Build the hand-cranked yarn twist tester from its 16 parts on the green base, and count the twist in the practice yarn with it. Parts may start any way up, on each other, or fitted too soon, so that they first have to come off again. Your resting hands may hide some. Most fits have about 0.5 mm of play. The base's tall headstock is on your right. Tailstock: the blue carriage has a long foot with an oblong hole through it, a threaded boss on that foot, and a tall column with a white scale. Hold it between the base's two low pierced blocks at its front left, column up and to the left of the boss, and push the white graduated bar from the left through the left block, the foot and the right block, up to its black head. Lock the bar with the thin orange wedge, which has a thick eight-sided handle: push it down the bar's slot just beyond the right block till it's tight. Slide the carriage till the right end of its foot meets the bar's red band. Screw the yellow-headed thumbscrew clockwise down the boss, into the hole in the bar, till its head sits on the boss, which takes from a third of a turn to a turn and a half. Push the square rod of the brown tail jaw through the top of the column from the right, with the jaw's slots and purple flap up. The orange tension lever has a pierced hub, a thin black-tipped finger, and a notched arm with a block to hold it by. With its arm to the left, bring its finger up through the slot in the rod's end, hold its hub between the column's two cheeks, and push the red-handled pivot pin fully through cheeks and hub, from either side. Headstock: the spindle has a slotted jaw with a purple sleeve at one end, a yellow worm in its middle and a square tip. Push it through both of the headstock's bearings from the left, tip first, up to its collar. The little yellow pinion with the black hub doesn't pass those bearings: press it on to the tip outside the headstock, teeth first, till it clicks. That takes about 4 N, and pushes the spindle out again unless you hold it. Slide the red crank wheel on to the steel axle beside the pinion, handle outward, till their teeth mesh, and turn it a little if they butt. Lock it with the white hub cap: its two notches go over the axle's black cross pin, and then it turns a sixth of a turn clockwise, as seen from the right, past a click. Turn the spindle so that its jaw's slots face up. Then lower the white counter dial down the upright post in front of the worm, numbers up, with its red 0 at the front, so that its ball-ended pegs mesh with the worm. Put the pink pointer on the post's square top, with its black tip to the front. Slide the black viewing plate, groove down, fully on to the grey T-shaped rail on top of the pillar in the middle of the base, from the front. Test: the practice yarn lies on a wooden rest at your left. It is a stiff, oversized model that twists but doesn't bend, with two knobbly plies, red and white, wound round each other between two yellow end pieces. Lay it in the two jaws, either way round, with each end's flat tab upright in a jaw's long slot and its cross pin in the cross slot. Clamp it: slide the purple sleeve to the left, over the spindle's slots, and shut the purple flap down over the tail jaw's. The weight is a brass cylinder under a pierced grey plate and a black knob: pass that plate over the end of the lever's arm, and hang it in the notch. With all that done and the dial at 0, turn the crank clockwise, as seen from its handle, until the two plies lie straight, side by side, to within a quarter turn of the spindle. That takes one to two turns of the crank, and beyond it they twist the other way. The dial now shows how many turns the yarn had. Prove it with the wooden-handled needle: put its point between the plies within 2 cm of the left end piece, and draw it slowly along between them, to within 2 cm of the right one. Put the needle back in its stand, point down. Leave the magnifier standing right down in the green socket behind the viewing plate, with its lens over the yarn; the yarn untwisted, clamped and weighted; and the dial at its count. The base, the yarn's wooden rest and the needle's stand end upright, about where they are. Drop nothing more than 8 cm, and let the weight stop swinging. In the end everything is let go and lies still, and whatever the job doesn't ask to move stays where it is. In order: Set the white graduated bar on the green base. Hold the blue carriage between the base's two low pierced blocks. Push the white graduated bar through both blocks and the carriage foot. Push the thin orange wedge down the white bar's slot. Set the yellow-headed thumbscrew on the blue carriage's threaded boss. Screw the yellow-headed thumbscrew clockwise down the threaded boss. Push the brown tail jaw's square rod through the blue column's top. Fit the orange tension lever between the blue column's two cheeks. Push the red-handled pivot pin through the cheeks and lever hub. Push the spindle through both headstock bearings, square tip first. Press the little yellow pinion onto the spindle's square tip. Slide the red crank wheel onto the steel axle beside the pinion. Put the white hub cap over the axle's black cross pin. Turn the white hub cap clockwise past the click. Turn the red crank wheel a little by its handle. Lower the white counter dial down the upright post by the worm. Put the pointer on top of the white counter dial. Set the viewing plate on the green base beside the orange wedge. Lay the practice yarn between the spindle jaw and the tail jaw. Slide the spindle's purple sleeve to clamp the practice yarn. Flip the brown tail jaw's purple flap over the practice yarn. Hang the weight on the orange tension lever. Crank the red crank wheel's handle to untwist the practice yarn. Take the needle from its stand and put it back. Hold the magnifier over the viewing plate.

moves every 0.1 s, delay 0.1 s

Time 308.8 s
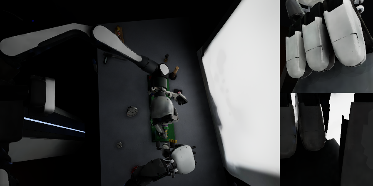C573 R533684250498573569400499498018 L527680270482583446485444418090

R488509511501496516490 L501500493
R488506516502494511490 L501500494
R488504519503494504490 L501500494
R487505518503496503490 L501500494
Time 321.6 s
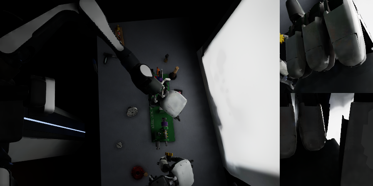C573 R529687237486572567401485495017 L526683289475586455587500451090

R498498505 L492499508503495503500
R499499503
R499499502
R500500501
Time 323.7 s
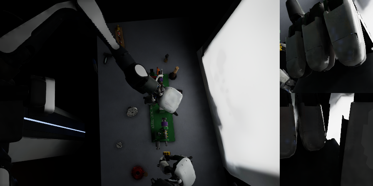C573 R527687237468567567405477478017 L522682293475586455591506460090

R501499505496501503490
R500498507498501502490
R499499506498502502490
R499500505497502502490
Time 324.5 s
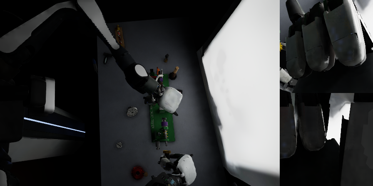C573 R528686239467570564406471483017 L522682293475586455591506460090

hold
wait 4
R500500503
R500500506
R499500507
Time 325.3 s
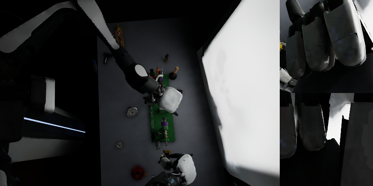C573 R528686240467570564406471484017 L522682293475586455591506460091

R499500508
R499501509
R499501508
R498501505
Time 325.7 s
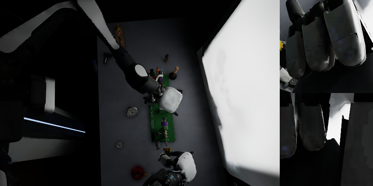C573 R528686242468570564406471484017 L522682293475586455591506460091

R498500502
hold
hold
hold
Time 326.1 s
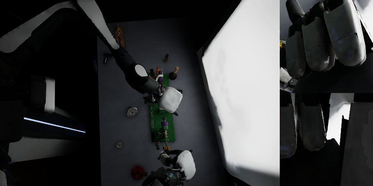C573 R528687243467570564406471484017 L522682293475586455591506460091

hold
R500500502
R500499504
R500499506
R499500508
R499500508
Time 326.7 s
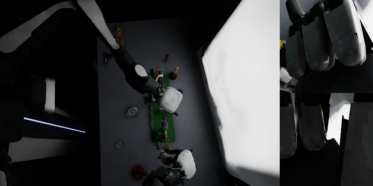C573 R528686244468570564406471484017 L522682293475586455591506460091

R499500508
R499500506
R499500504
R499500502
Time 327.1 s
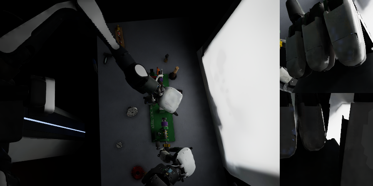C573 R528686246467570563406471484017 L522682293475586455591506460091

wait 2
R500500503
R500501505
R499501507
R499500507
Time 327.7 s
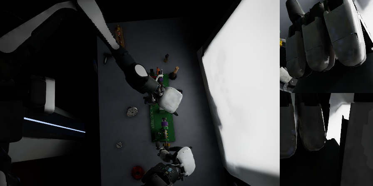C573 R528686247468570563406471484017 L522682293475586455591506460091

R499500505
R499500503
hold
hold
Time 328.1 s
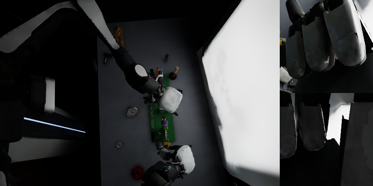C573 R527686248467570563406470484017 L522682293475586455591506460091

hold
L514488485493508494500
L527475470487516489500
L533472464485521485500
L533476463484522485500
L527484469486524485500
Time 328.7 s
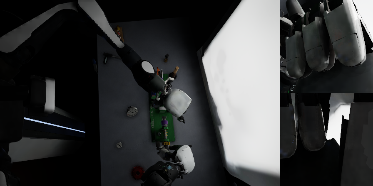C573 R527686248467570563406470484017 L532673283477582447580485442091

L522489472486523486500
L514493477487523486500
L509495480488524485500
L499497486489525485500
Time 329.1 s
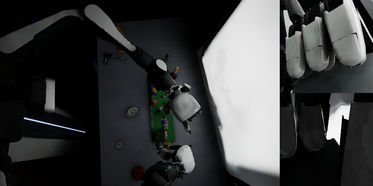C573 R527686248467570563406470484017 L540668273475576440552458425091

L494499490489525484500
L484505497490525484500
L477511502491525485500
L471530506495520492500
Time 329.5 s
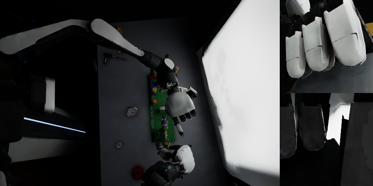C573 R527686248467570563406470484017 L536667271472574438514439422091

L471545509499515497500
L481535505501508500500
L492515500
L500499497
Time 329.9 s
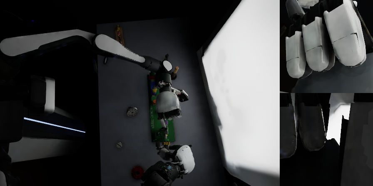C573 R527686248467570563406470484017 L528681274465574443497439421091

L501496498
hold
hold
hold
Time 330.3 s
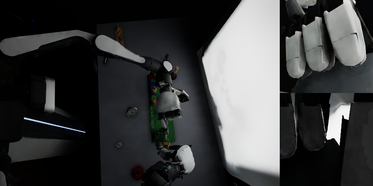C573 R527686248467570563406470484017 L528680274465574442497438422091

hold
L500500497
L500500494
L500500494
L500500494
L501500494
L501500495
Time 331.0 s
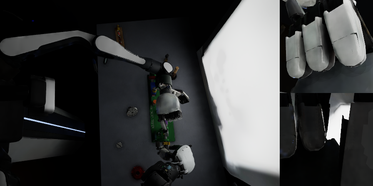C573 R527686248467570563406470484017 L528680272465574442497438422091

L500500500
hold
hold
hold
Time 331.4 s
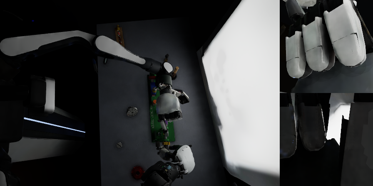C573 R527686248467570563406470484017 L528680272465574443497438422091

hold
L500500499
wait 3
L500500497
L500500497
L500500496
L500500496
L500500496
L500500495
L500500495
L500500495
L500500495
L500500496
L500500496
L500500495
L500500495
L500500496
L500500495
L500500495
L500500495
L500500495
L500500495
L500500495
L499499495
L499499495
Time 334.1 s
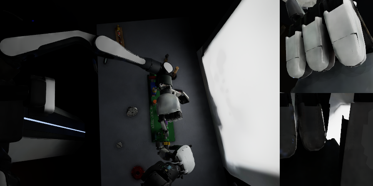C573 R527686248467570563406470484017 L528680272465574443497438422091

L498498495
L498497496
L498497496
L498497497
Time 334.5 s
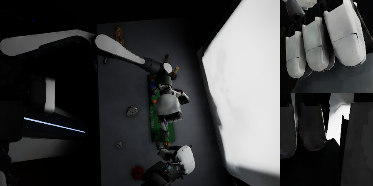C573 R528686247468571563406471484017 L528680271466575443498438421091

L498497497
L498498497498502499500
L498498497497502499500
L500499497497502499500
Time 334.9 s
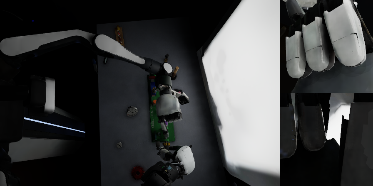C573 R528686247468571563406471484017 L528680271466575443497438421091

L500500497
L500500497
L501500497
L501500497
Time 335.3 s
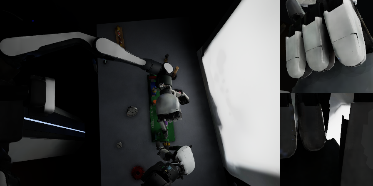C573 R528686247468571563406471484017 L528679271465574442495437423091

L501501497
L501500497
L500500497
L501500497
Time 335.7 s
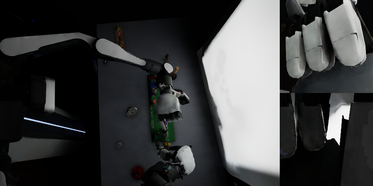C573 R528686247468571563406471484017 L528679271465574442495437423091

L501501497
L501500497
L500500497
L500500497
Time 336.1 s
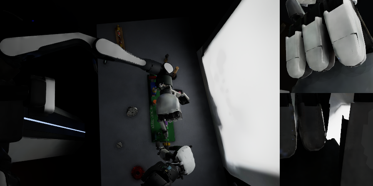C573 R528686247468571563406471484017 L528679271465574442495437423091

L501501498
L500500498
L500500498
L501500498
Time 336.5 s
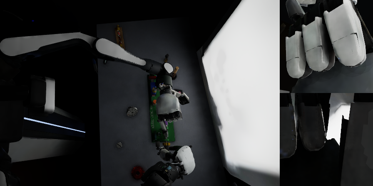C573 R528686247468571563406471484017 L528679271465574442495437423091

L501500498
L500500498
L500500498
L500501498
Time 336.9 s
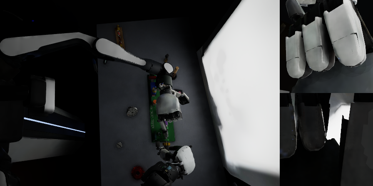C573 R528686247468571563406471484017 L528679271465574442495437423091

L501501498
hold
L500501498
L500500498
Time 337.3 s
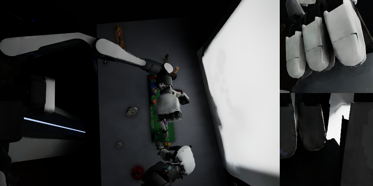C573 R528686247468571563406471484017 L528679271465573442495437423091

hold
hold
hold
hold
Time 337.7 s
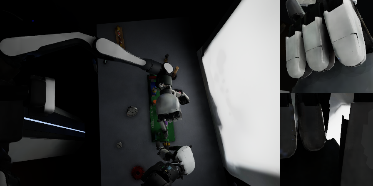C573 R528686247468571563406471484017 L528679271465574442495437423091

R499500500
R499499499
R499499499500500503490
R500499498500500506490
R500500498500502508490
R500500499500502508490
R499500499500501506490
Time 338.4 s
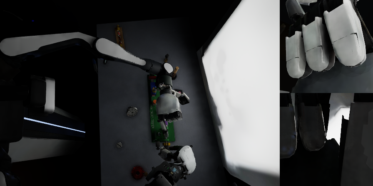C573 R528686247462568563408464483017 L528679271465574442495437423091

R498499499499501504490
R498499499499501499490
R498498499500501494490
R497499498501500491490
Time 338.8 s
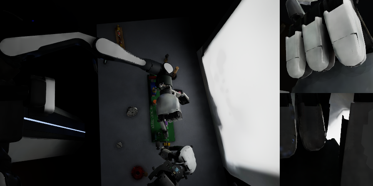C573 R528686247463569562408464485017 L528679271465573442495437423091

R498498498502499490490
R498500497501499491490
R498501496501499491490
R498501496500499492490
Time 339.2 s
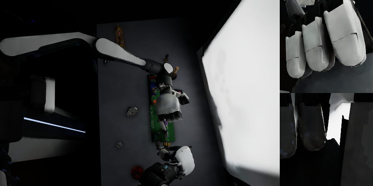C573 R528687247472572564404476485017 L528679271465574442495437423091

R497501496500499495490
R498501494499500500490
R498500494499500505490
R500497496500500507490
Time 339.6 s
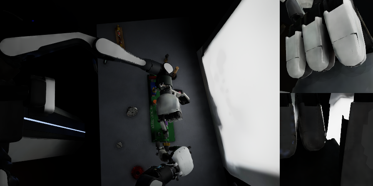C573 R527686247474572564403480484017 L528679271466574442495437423091

R501497498499501508490 L500501498
R503498500499502505490
R503499501
hold
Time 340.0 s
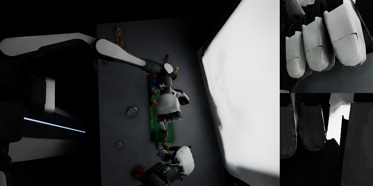C573 R527686247468571563406471484017 L528679271465573442494436423091

R501499499
hold
R501500498
R500500500
hold
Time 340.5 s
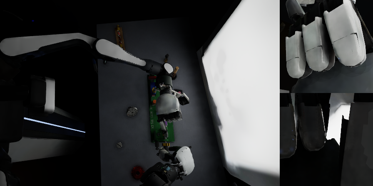C573 R527687247468571563406471485017 L528679271465573442494436423091

R499499499
R499499498
hold
hold
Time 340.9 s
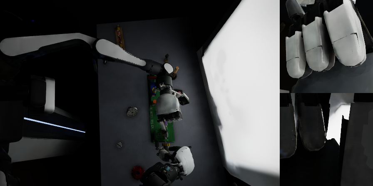C573 R527686247468571563406471484017 L528679271465573442495436423091

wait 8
L501501498
L501501498
L501501498
L501501498
L501501498
L501501498
L501501498
L501501498
L501501498
L501501497
L501501497
L501501497
L501501497
L501501497
L501501497
L501501497
L501501497
R500499501 L501501497
L501501496
L501500496
L501501496
R499500507 L501501496
R499500509 L501501496
R497498508501499501490 L501501496
R495495508503498501490 L501501496
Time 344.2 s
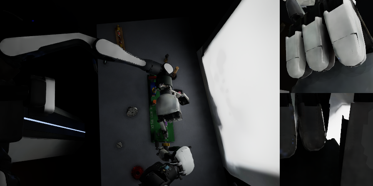C573 R527686247469572562405471485017 L528679271465573442495436423091

R495495509503499501490 L501501496
R497496510503500501490 L501501496
R499498511503500501490 L502501496
R500499512503501501490 L502501496
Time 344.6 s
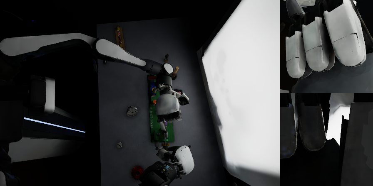C573 R526686246468573560405472484017 L527679271464573442494436423091

R500499512503501501490 L502501496
R497496512503498500490 L502501496
R494493512504496499490 L502501496
R493492512505496500490 L502501496
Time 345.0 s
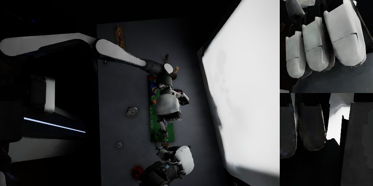C573 R526686246468573560405472484017 L527679271464573442494436423091

R493493512506498501490 L502501496
R497495513506500501490 L503501497
R501498515506501501490 L504501497
R501499516505500501490 L504501497
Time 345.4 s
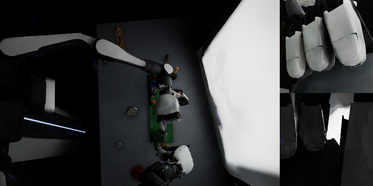C573 R526686246467573560406471483017 L527679271463573442494436423091

R500500500500500500490 L504501498
R500500500500500500490 L505501498
R500500502 L504501497
R500500502 L504501497
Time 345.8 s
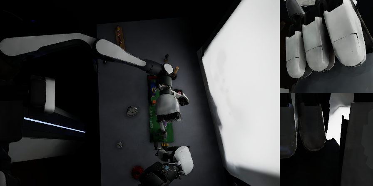C573 R525686246467572561406471484017 L527679271463573442494436423091

R500500502 L505501498
R500500502 L505501498
R500500502 L504501498
R500500502 L504501498
R500500502 L504501498
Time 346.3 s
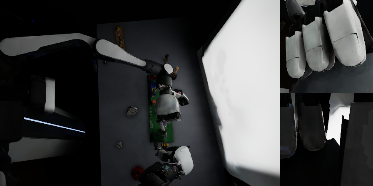C573 R525686246467572561406471484017 L527679271463573442494436423091

R500500502 L504501498
L504501498
L504501498
L504501498
L505501498
R500500501 L505500498
L504501498
L504501498
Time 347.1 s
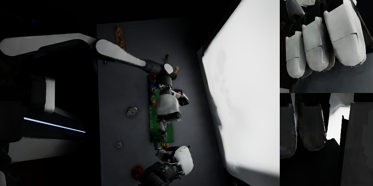C573 R525686246467572561406471484017 L527679271463573442494436423091

L504501498
R500500499 L504501498
L504501498
R500500499500500502490 L505501498
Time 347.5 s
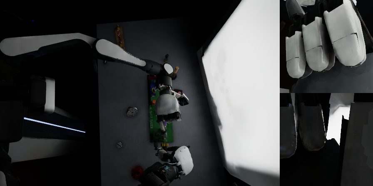C573 R525686246467572561406471483017 L527679271463573442494436423091

R500499498500500505490 L504501498
R501499499499501506490 L504501498
R501499499499502507490 L504501498
R500499499499501507490 L504501498
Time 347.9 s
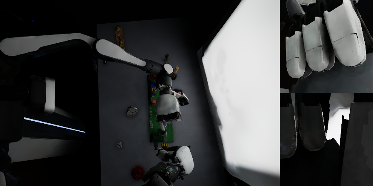C573 R526686246463570561408466482017 L527679271463573442494436423091

R500499499499501507490 L505501498
R500499500499501507490 L505500498
R500499500500501508490 L504500498
R500499500500501508490 L505501498
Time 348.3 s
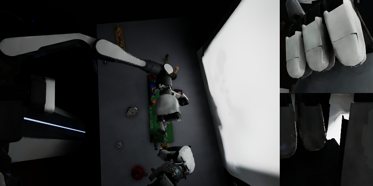C573 R526686246457567561411459483017 L527679271463573442494436423091

R500499500499501507490 L505500498
R500499500499501507490 L505500498
R500499500500501508490 L505500498
R500499500500501508490 L505500498
